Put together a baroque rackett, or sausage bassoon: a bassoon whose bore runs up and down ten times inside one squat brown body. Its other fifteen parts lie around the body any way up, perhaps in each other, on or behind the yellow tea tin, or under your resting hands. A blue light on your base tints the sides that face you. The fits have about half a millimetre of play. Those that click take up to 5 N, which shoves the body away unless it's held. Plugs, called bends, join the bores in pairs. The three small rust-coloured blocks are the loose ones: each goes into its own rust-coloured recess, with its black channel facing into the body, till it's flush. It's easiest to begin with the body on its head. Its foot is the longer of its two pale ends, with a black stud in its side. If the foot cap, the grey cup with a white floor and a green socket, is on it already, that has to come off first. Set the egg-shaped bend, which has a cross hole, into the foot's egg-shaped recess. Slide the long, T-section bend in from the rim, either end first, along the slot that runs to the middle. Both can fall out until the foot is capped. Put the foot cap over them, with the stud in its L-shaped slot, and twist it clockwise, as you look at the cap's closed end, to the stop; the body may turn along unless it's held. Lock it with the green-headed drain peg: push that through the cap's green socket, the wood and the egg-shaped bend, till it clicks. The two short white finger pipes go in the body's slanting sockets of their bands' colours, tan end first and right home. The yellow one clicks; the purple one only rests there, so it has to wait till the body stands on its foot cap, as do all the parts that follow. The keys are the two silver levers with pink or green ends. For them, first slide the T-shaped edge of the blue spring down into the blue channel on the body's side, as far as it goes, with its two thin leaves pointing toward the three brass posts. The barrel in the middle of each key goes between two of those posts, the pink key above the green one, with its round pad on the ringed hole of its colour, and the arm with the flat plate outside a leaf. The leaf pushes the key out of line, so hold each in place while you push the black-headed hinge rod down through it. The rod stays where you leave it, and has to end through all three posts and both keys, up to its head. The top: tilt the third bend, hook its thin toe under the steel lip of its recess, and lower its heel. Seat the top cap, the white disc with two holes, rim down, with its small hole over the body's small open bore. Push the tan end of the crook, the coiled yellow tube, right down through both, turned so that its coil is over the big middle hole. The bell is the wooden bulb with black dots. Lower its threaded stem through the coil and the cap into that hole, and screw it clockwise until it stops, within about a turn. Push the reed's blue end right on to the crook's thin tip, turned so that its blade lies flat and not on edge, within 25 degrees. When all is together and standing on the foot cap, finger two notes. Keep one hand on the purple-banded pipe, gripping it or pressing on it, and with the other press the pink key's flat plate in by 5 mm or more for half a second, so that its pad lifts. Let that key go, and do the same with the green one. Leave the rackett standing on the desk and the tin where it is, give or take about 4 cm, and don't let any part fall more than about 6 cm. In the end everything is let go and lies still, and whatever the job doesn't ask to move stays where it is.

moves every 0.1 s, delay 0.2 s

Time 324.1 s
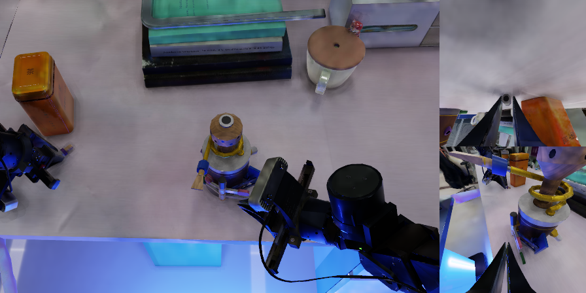C562 R504653310420548535541502591003 L431667338536586536428501570013

L500490490
L500479481
L512472482509511501500
L524469491519522502500
L535471496527533505500
L539470499532538506500
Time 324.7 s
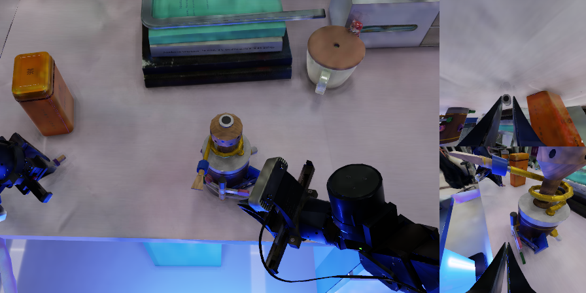C562 R504653310420548535541502591003 L431662330533588534432497574013

L543470504535539507500
L547470507537539508500
L546472511538539508500
L543474514539538508500
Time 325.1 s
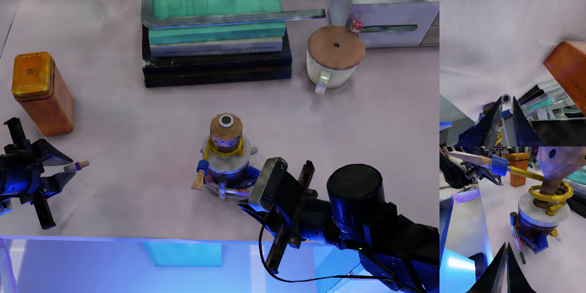C562 R504653310420548535541502591003 L444656326542579545472465589013

L542475516540537508500
L543475518542536508500
L544476519543535508500
L545476520544535508500
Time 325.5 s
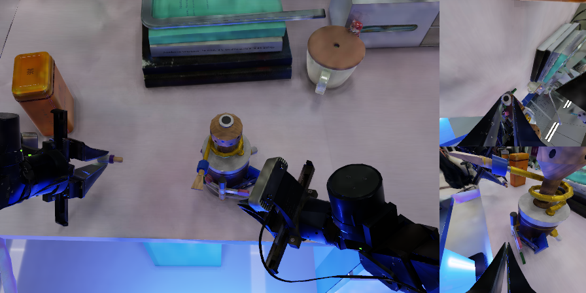C562 R504653310420548535541502591003 L457653328554566552516431570013

L543475518546534508500
L541474517547532507500
L539474515547530506500
L538475512546528505500
